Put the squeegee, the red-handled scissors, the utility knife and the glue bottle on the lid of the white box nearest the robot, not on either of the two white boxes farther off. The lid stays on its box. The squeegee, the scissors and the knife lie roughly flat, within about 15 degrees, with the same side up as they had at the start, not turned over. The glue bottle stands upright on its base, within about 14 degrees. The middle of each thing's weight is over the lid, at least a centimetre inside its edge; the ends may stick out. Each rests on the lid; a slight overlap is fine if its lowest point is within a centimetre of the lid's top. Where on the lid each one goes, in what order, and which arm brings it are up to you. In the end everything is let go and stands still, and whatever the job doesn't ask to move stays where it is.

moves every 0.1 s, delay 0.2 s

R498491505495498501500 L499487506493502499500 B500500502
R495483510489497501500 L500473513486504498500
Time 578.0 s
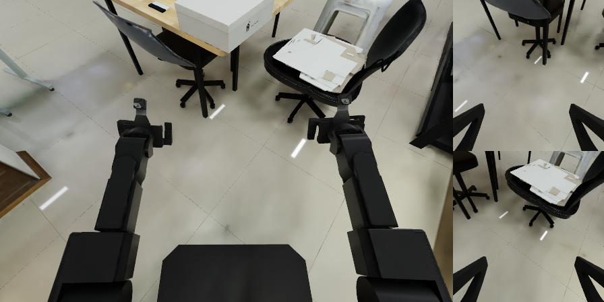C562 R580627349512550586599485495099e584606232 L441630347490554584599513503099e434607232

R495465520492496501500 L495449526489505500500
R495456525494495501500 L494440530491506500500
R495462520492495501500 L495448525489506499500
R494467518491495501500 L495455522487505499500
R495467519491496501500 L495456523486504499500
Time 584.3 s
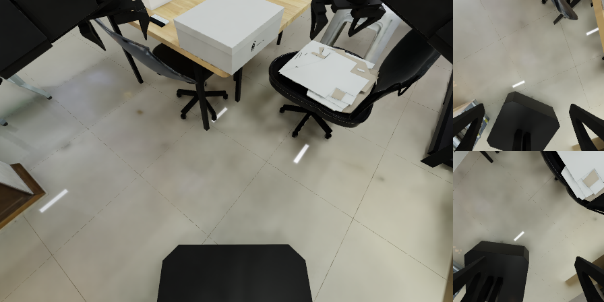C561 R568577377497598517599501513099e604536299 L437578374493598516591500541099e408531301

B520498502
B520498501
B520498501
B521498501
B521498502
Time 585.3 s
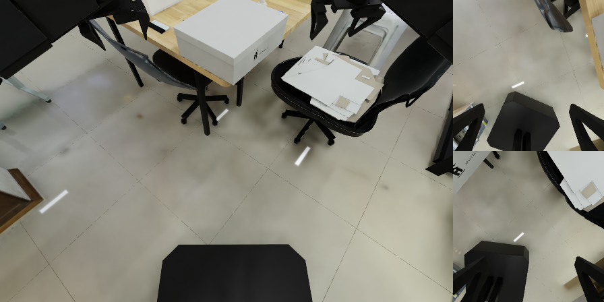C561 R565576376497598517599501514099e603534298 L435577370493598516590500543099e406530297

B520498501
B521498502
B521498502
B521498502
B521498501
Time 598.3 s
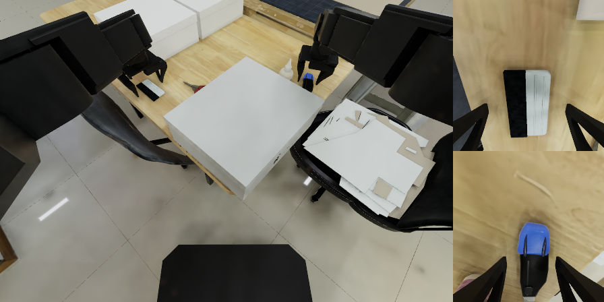C560 R566614382499600500597501474055e579536312 L437615377498600501570501571090e431540308

R501505497 L501506495
R501504497 L500503497
R500504497 L501503497
R500504497 L500503497
R500502498 L500503498
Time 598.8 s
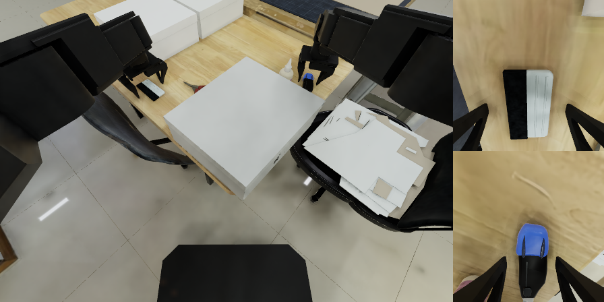C560 R567614382499600500597500474055e579537312 L438616376499600501569500572090e431540308

L500503498
L500503497
L500503497
L500503498
L500503498
L499503498
R499500500500499500466 L499503498499500500460
R499500500500499500466 L499503498499500500460
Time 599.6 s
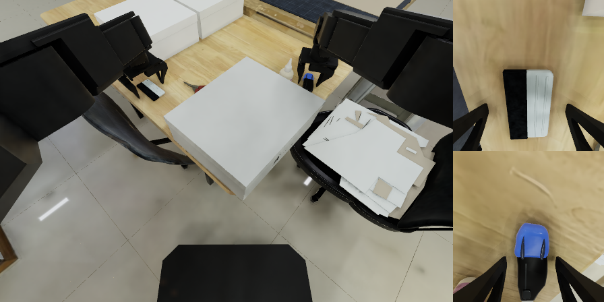C560 R567615382500600499597500475055e579537311 L438617376499600501569500572090e431540308

R500499500500500500481 L498500499500500501460
R500500500500500500487 L500500500500500500479 B500500500
R500500500500500500487 L500500500500500500488
R501500500500500500487 L498500500500500501488
L498500500500500501488
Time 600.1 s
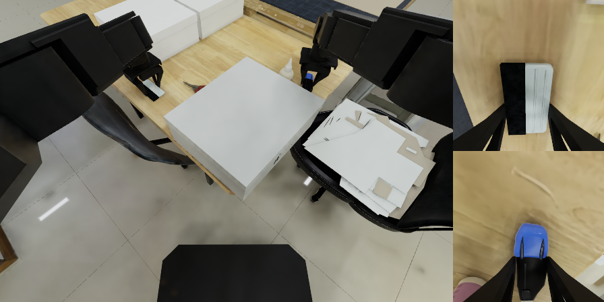C560 R567615382500600499597500475034e579537311 L439617375501600499569500572048e431540308

L497500500
L497500501
L497500500
L497500500
L497500500
R501493500 L496495498
R500486500 L495489496
R500473501 L495480494
R501463504 L492471495
R501449509503499500490 L493457501504502501490
R499440511504499500490 L497447506505503501490
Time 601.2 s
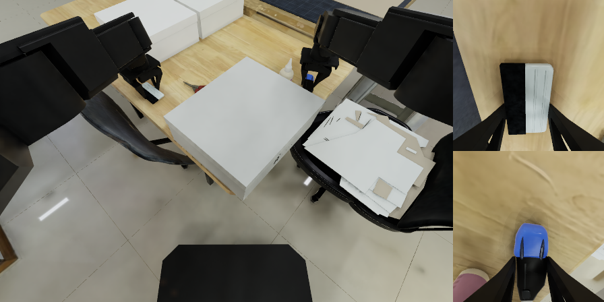C560 R567613379499600496597500474034e582536311 L439615371502600495568502574047e427540307

R498440510504498500490 L500437513506504502490
R499442507503498499490 L499430516506503502490
R500446506503499499490 L497433514506502502490
R500448507504499500490 L494439511506501503490
R501465506503499500490e503471500 L493458509505501503490
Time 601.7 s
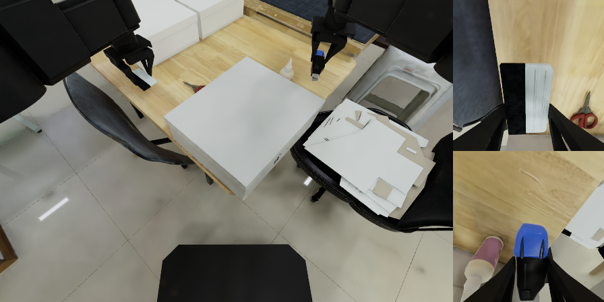C560 R566589380499600496597500474034e589524311 L440595369505600494568501573047e419530305

R501480505503499499490e500480501 L494473509505502503490e498476501
R503489503 L495483507504501503490e499483501
R501491503 L492481508504501504490
R501491503 L494479509505501503490
R501491503 L494480509505500503490
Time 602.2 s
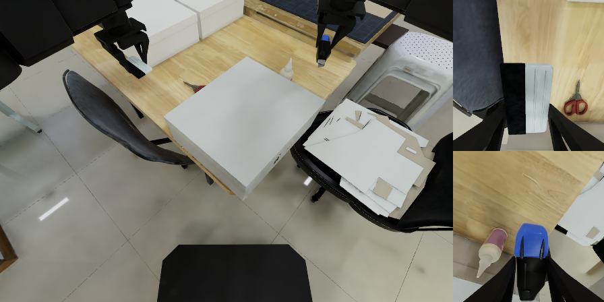C560 R566582381500600497597499475034e590518311 L440589369504600494569502573047e418523306

R501491503 L497485506503501501490
R501492503 L498494503
R500495502 L498499501
hold
hold
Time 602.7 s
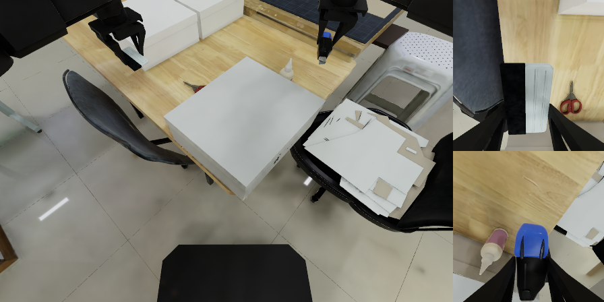C560 R567580382500600499597500476034e590517310 L438585371502600498569500572047e417521306

hold
hold
L499498500
hold
hold
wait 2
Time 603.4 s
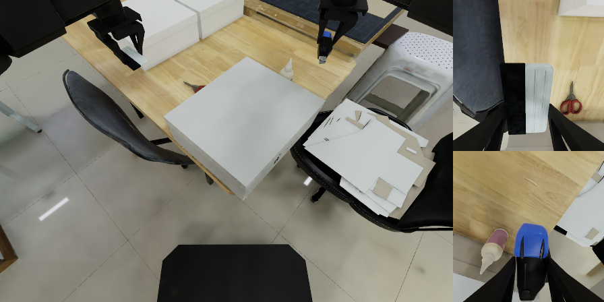C560 R567580382500600499597500476034e591516310 L438584371502600498569500572047e417520306

hold
R494500490500499500490 L515500494500504500490
R487501481500498500490 L528500488501508500490
R487501483500495501490 L526500490501509500490
R485503481499494501490e508491496 L527502488500509500490e503495502
R485505476499496500490e509489496 L530504485499509500490e505494503
R486502473500494497490 L535500484500512501490
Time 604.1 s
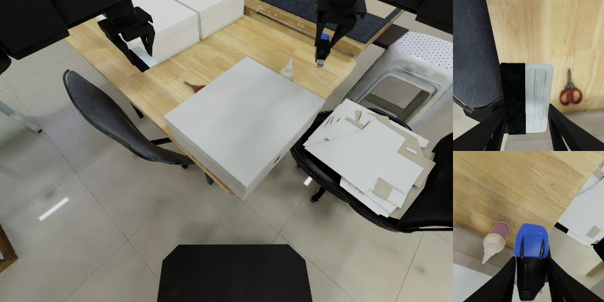C560 R562580376498600500597502476034e594516309 L447584368502600499575499566047e417520306

R487501480500494500490 L529498489501509500490
R484502479499494501490 L531499488500510500490
R484503476499496501490e505492497 L538500486500511500490
R481504471499494501490e505490497 L545501483500513500490
R488501479500495498490 L537500487500511499490
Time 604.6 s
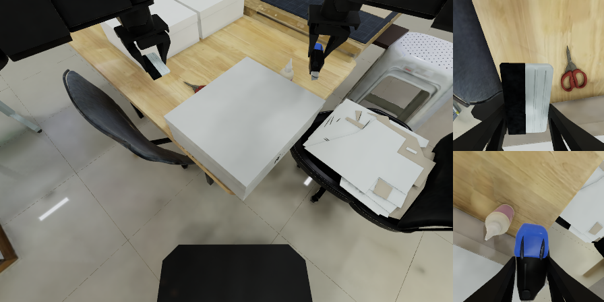C560 R557581367500600500598500482034e597513307 L456584362500600499583501556047e418519306

R487501479499496500490 L534501487500510500490e514495506
R485502476499496501490 L535502485500511500490e517494507
R482503472499494501490 L542499484500513501490
R485503478498495501490 L535498487500510500490
R486504478498496502490e500498500 L534500486500510500490
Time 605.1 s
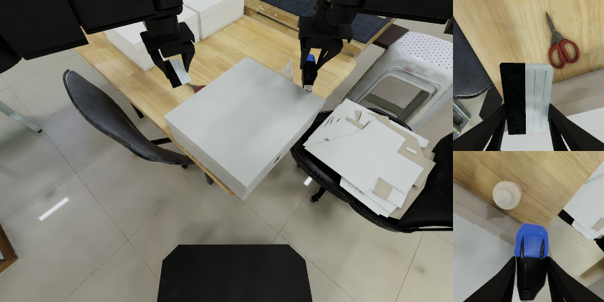C560 R550581356501600501599499488034e599511306 L471585356499600499591501542047e424518309

R486505477499497501490e500499500 L535500485500511500490
R485502476499495500490 L542500482500513500490
R485505478499495500490 L542501483500512500490
R487509481499497500490 L535502485500509500490
R489512482498497501490 L527503488500507500490
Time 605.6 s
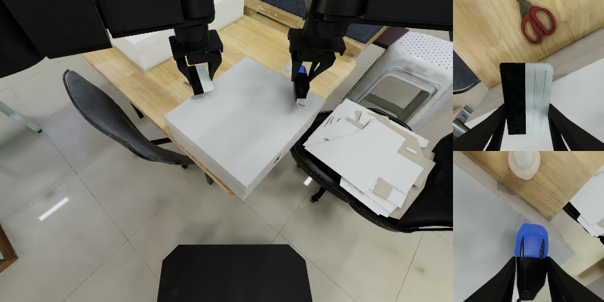C560 R544581346501600500600499493034e599511306 L488585349499600499597501525047e432518312

R490512485498497501490 L520504491500505499490
R493515487497498501490 L516508492499503500490
R494515490497499501490 L514511493
R494516490 L514513493
R494514491 L511515493
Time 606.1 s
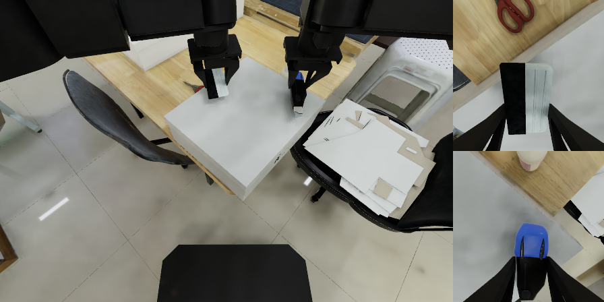C560 R542584343501600501600499494034e599513306 L496585347499600501598501519047e437519313

R493513491498499501490 L510513494
R493512492 L509511496
R494514492497498501490 L507512497
R495514493497498501490 L505513498
R496512494 L505511498
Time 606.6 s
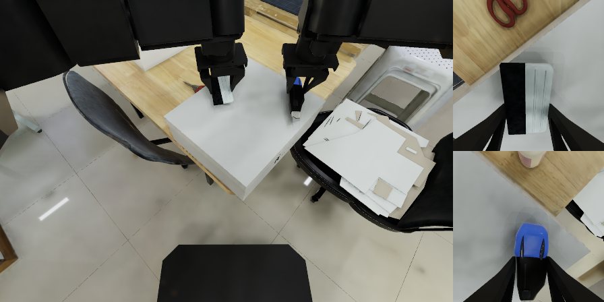C560 R542586342501600501600499494034e599515306 L497588345498600500598502518047e439521313

R497510494498500500525 L505507499499499499525
R497509495498500500525 L505505500500500499525
R496508495498499501518 L505505500500500499518
R496508495 L505505498
R497508494 L505505498
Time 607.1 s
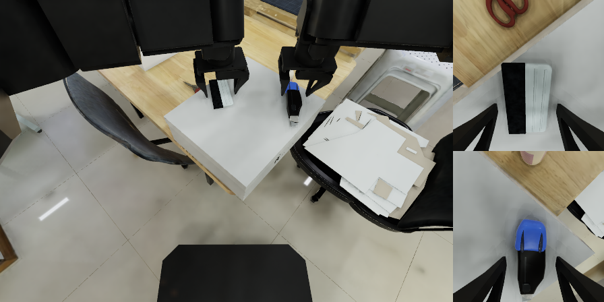C560 R541587342500600501600500494056e599516306 L497590345498600501598502518069e439522313

R498507495 L505503499
R498504497 L504502499
R498501499 L503502499
L501502499
L501502499
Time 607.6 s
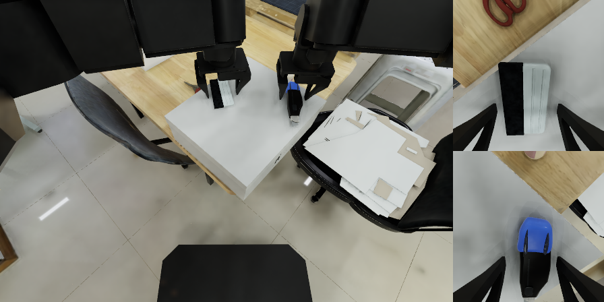C561 R537591342500600499600500493057e594519307 L494592347499600500599501516070e435525317

L501502499
L500502499
L500502499
hold
R500494500 L499491501
R500489501 L498481502499500500500
R501482507500502499500 L492474514500492500500
R502475512501503499500 L485470528502485500500
R502474522503507500500 L481476537502481500509
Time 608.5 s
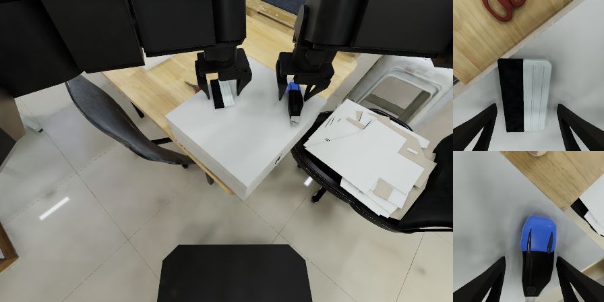C561 R536590341500600497600500493057e594518307 L494591347499600498598501519070e436524317

R506479527502512500500 L480482540502480500509
R507487528501514500508 L480487539502480500512
R506487531502514499508 L480486539502480499508
R506488531502514500509 L479489539502479499512
R506489531502514500505 L478493539502479500509
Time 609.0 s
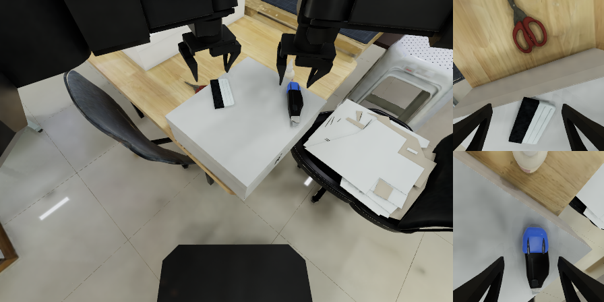C561 R537585349500600498598499479064e590515309 L486588363499600498588502548084e439522318

R507490530502514500508 L484507529501481499510
R507492529501514500506 L488519520502484500506
R505493521501510500500 L493519507500489499500
R506493519501509500505 L497524501498495498500
R506494518501509500505 L498523505
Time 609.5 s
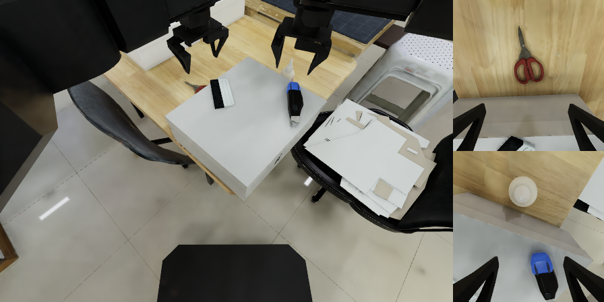C561 R538584360500600499593499462073e585515311 L480593374499600500573501569096e445526318

R506494520501510500500 L497528503
R506494520501510500506 L498531500
R506494519501510500506 L497525501
R506494517500509500500 L497516503
R505494514500507500500e489491503 L497511504
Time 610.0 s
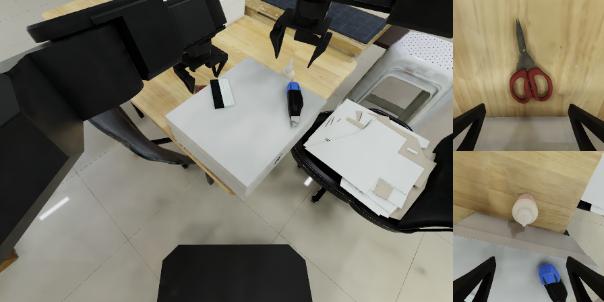C561 R539583368500600500587499450082e579516313 L480611374500600498572501570096e449537317

R506495514501507500505 L497508504
R508491515502506499505 L497506503
R508489515502506499500 L497504504
R506489513502505499500 L497502504
R505489512502505499500 L498501504
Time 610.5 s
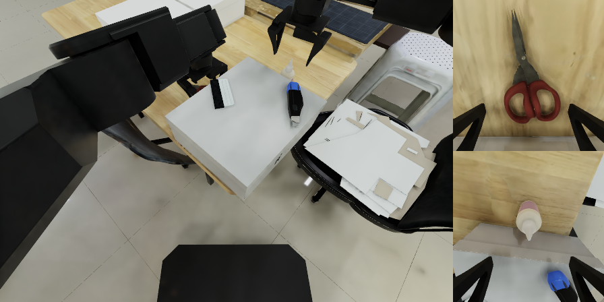C561 R540585371499600498582500443086e575516314 L480617374500600498571501570096e452541316

R506489512502505499500 L498503504
R506489512502504499500 L497506503
R506489511502504499500 L496507502
R507489509502503499500 L495505502
R506489508502502499500 L495505501
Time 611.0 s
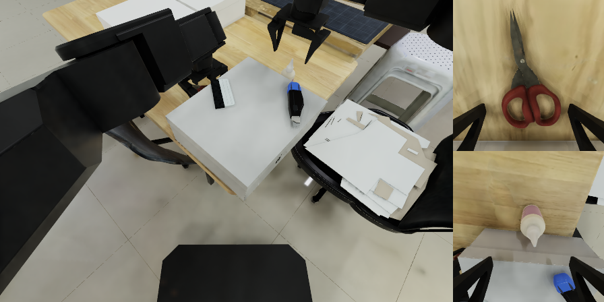C561 R540585374499600497579499439087e572516315 L480618374501600498571501571096e453541316

R506489507502502499500 L495505499
R505489506502502499500 L495505499
R505489506503501499500 L495505499
R504489506 L495505499
R503492504 L495505499
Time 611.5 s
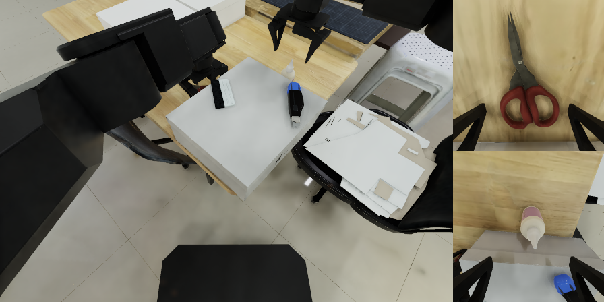C561 R540584374499600498579499438087e571515315 L481618375501600499571500571095e453541316

R502496502 L495505499
R503498501 L495505499
R502499501 L495505499
L495505499
L495505499
L495505499
R501512500 L495505499
R502526500 L495505499
R503538497 L495505499500500501494
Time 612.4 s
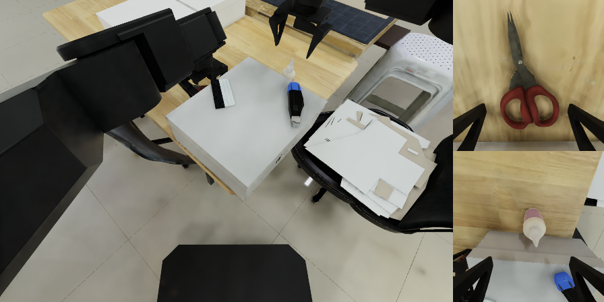C561 R541582376500600500579500438087e571515315 L481618375501600499571500571095e453541316

R504549493496501501500 L495505499500500501494
R503544493497501501500 L495505499500499501491
R501535495 L495504498500499501493
R498527496 L496504497499499500492
R498525496 L497504497499500500494
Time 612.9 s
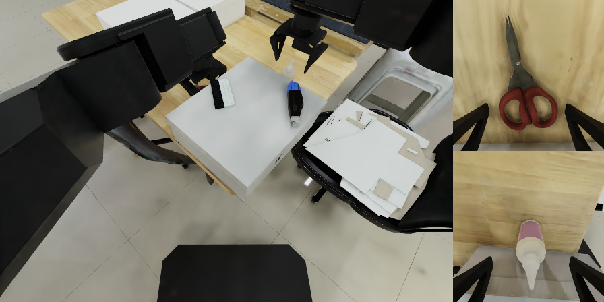C561 R543595376500600501578501438087e572523315 L480618375500600500571500570087e453541316

R498520495 L496504497499500500492
R498516494 L497502498499500500495
R498512495498500500460 L496502498499499500472
R498511495498500500460 L496502498499500500474
R499511496498500500460 L496502498500500500486
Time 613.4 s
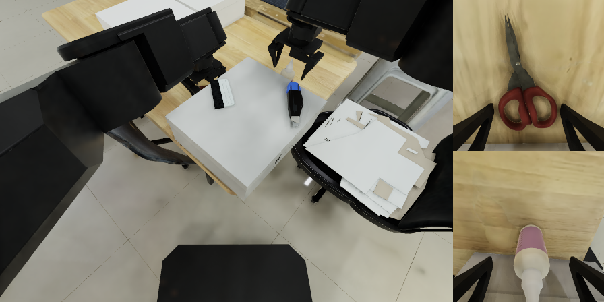C561 R543600377499600501578501437079e571526315 L480618375500600500571500570071e453541316

R499511495498500500475 L496502498500499500488
R498511495498500499488 L497502498499500500488
R498510495498500499489 L498502498499500499488
R498510495498500500490 L496502498
R498509495498499500490 L497502498
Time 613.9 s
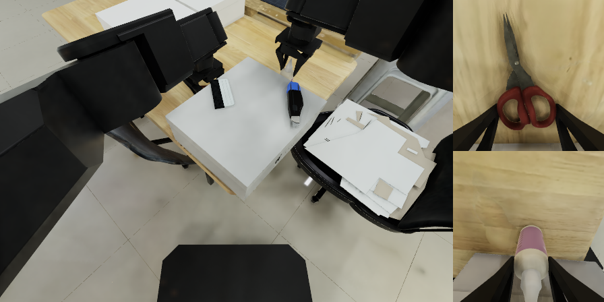C561 R543600377499600501578501437037e570527315 L480618375499600501571500570064e453542316

R498501495 L497492498
R499492495 L498483499
R499475496 L499465503
R499459499 L500448508503501501490
R500440506503498500490 L501432514505502501490
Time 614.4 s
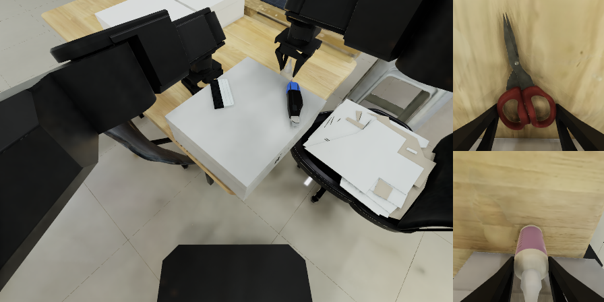C561 R542600374499600496577498437037e570524315 L480617371500600495570504572064e450539316

R503431509505499500490 L501422517506503500490
R503435507504499500490 L500426515506503501490
R500443503 L498433511506502501490
R500464502 L498455509505501501490
R501480502 L499474509504501501490
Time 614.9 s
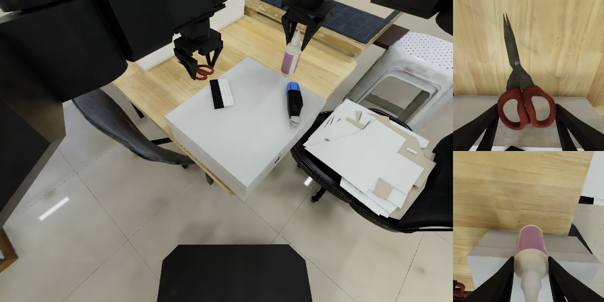C561 R542577375499600498578499437037e572512315 L480594372501600495570503571064e446528318

R500493499 L498486507
R501494499 L499487506
R501494499 L500487506503500501490
R501494499 L500487507503500500490
R501493501 L500487507
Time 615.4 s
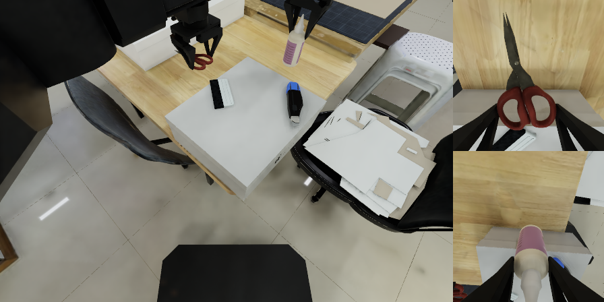C561 R541572376499600499578500438037e572507314 L480588372500600497571502570064e445522318

R501493501 L500490505
R500494501 L500495502
R500497501
hold
hold
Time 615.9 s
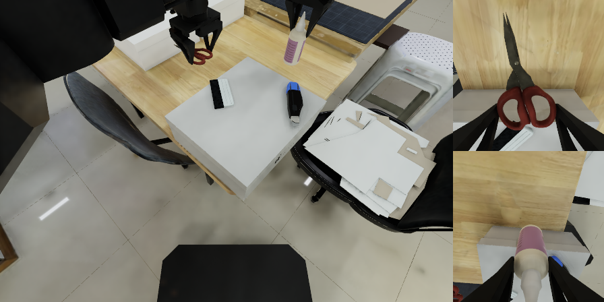C561 R542571376500600499578500438037e572506314 L480585374500600499571501570064e444521318

R493499497500499500490 L499499488500507500490
R486499494500497500490 L499500475500514500490
R476498491500493501490 L497501466500518501490
R472498490500492501490 L499503462500520501490
R467497489500491501490 L502504459500521500490
R464497488500491501490 L501505458499521500490
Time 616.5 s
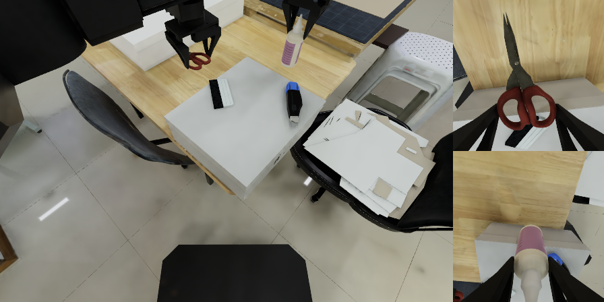C560 R542569372500600499581499442037e576504313 L482582363500600500580500560064e439519313

R467497488500492500490 L499505459499520501490
R470498489501492500490 L498505459499520501490
R473499491501493501490 L499505459499520500490
R474501491500493501490 L498503459499520500490
R478504491500495501490 L498503460499520501490
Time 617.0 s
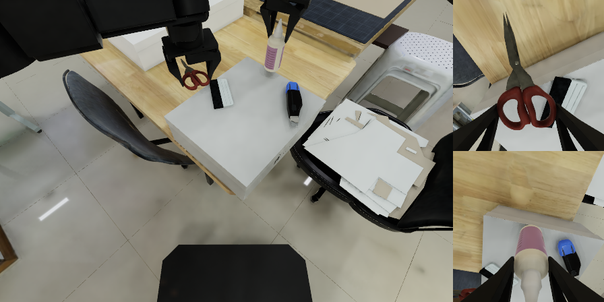C560 R530569367501600499588499452037e572504314 L482583346500600500595500531064e427518310

R480507491499497501490 L498502461500519501490
R485508493 L498500475500512500490
R489512495 L498503478500509500490
R492515495 L497505481500507501490
R494516495 L497507478500508501490
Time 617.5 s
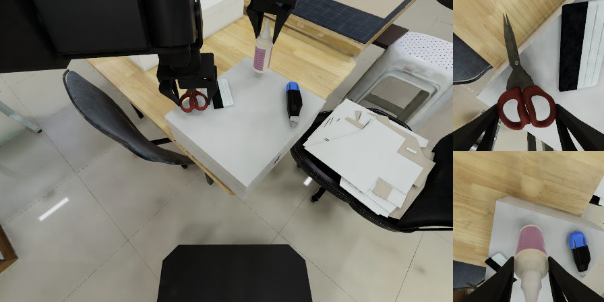C560 R523568365500600501590500456037e569504315 L482584331500600499600500505064e420517307

R494514495 L497506485500505501490
R495512496 L497509489
R495512497 L497512492
R495513496 L497514491
R495513496 L497514490
